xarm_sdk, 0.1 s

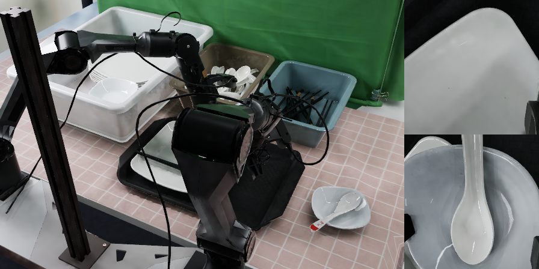R 236 -216 103, 31 31 -90, -57 -70 -43, 0. L 314 -111 101, -9 -42 -90, -58 -71 39, 2. Camera -494 -523 802, 69 38 -62, 48 -88 -1
right.set_servo_cartesian([235.7, -216.3, 102.5, -154.3, -2.3, -40.1])
right.set_gripper_position(0)
left.set_servo_cartesian([314.1, -110.9, 100.8, 156.5, -10.5, -34.6])
left.set_gripper_position(21)

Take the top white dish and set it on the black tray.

right.set_servo_cartesian([231.0, -221.7, 117.5, -154.0, -2.4, -40.1])
right.set_gripper_position(116)
left.set_servo_cartesian([312.4, -111.9, 99.7, 156.5, -10.4, -34.3])
left.set_gripper_position(0)
